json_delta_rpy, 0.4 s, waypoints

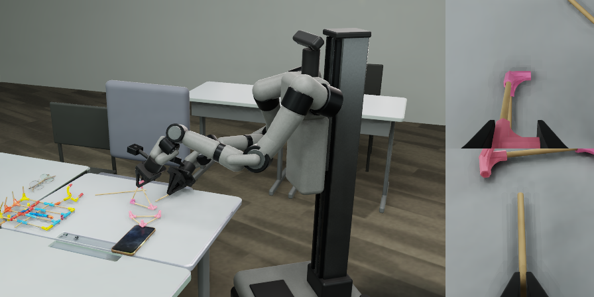R 504 -144 19, 66 50 -56, 61 -79 1, 3. L 613 -91 88, 41 -41 -81, -71 -70 -1, 23. Base. Camera 739 1604 832, -23 -91 -34, -97 24 0

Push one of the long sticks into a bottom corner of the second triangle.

{"right": {"position": {"x": -11.6, "y": 12.9, "z": -0.9}, "rotation": {"roll": 0.1, "pitch": 0.5, "yaw": 4.3}, "grip": 0.00}, "left": {"position": {"x": -1.5, "y": 1.1, "z": -1.5}, "rotation": {"roll": 0.0, "pitch": 0.4, "yaw": -0.1}, "grip": 0.00}}
